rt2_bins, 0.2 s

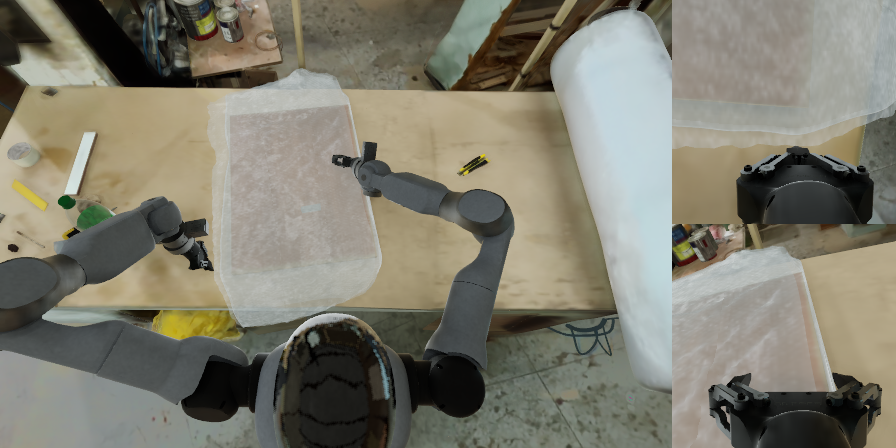R 751 -46 30, 70 23 -67, 9 -97 -24, 102. L 314 386 35, -14 -15 -98, -97 -20 17, 0. Camera 18 4 1076, 40 -1 -92, 1 -100 1

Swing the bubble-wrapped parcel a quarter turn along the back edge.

0 132 137 128 129 125 133 0 117 121 128 124 131 121 255
